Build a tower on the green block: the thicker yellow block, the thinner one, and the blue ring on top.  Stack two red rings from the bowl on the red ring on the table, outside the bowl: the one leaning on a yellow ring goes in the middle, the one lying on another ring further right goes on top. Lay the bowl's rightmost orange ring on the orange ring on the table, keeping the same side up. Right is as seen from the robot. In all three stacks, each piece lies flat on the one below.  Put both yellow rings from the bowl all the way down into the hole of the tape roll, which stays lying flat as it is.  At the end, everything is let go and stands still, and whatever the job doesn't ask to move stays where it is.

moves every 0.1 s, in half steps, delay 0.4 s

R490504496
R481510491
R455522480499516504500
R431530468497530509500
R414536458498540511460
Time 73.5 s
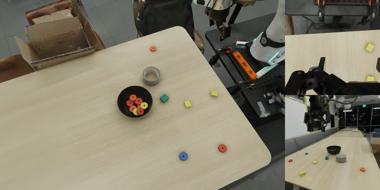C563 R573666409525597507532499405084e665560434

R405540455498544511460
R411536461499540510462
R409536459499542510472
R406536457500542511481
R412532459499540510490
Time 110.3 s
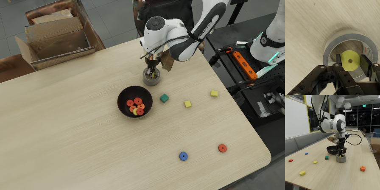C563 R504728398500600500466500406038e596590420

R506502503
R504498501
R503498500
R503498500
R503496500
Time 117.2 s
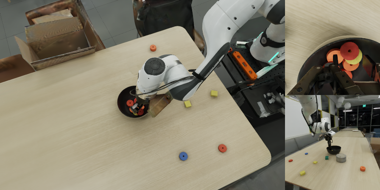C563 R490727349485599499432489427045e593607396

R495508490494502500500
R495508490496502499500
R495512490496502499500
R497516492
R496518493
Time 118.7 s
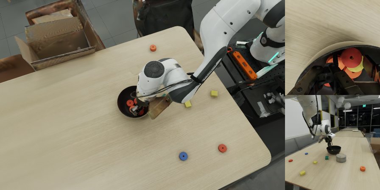C563 R490732348486599498431488428045e592610396

hold
hold
R500500500500500500460
R500500500500500500460
R500500500500500500460
R501500501500500500465
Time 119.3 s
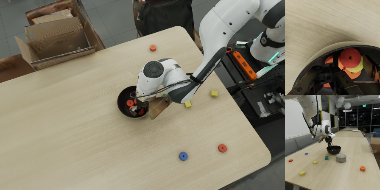C563 R489733348486599497431488429045e592611396

R501500501500500500465
R501500501500498500465
hold
hold
hold
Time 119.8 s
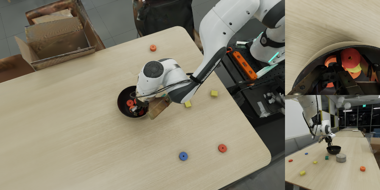C563 R489732347486599497431488429035e592611396

hold
R501488501
R501476501
R503448500499498499490
R503418500499496499490
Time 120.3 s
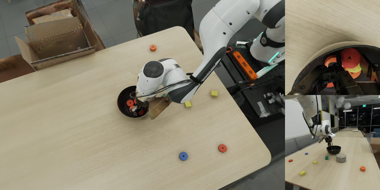C563 R489732347486599497431488429035e592610396

R531394488498488493490
R563380479498482487490
R594406473498478485490
R612436471499480483490
R622466474501480484490
R599484488502486489490
R596490491502486489490
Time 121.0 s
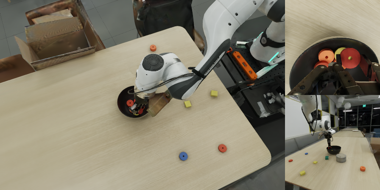C563 R488722345486599494435486426035e593606397

R597488487503486491490
R604486479501484490490
R584484486501488493490
R587482483501488493490
R590482483503486494490
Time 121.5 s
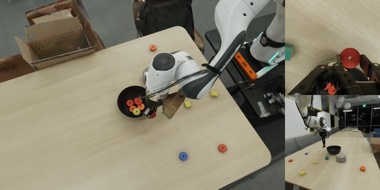C563 R504716337494599490444489418035e599597399

R600484478503484491490
R582484486503488494490
R584484486503488494490
R589484484504486493490
R598484480503484491490
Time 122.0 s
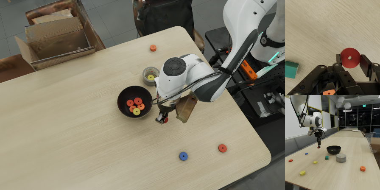C563 R518715330500599489451491413035e602592398

R580486487504488493490
R584484489504488493490
R589484487504486493490
R598484482505484491490
R582484491505488491490
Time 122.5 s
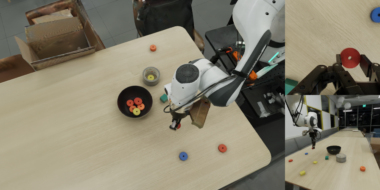C563 R531715323505599488459492409035e606589397

R583484490505488491490
R587484488505486491490
R597484484505484491490
R579484492507488493490
R582484491507488493490
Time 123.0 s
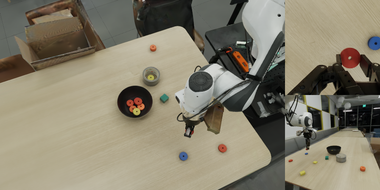C563 R544715317510599489467493406035e609587396

R585484491507486493490
R593484485505484491490
R575484493507488493490
R578484493507486493490
R575486493507486493490
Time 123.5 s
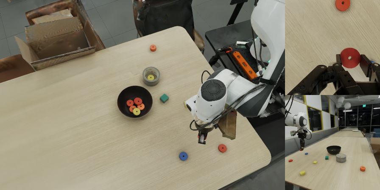C563 R557715310515598490475494403035e612586394

R575486493507484493490
R561486499508488494490
R548498504508490494490
R537506507507490496490
R530512509507490496490
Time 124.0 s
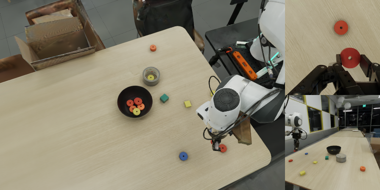C563 R570714305521597492484495401035e614585393

R529518507507492496490
R523518508507494496490
R517518508506496497490
R512518508506498497490
R507518507
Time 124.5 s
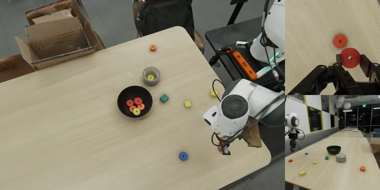C563 R577715302524597494491497401035e615585391

R506520505
R504518504
R503512503
R500508500
R497504500
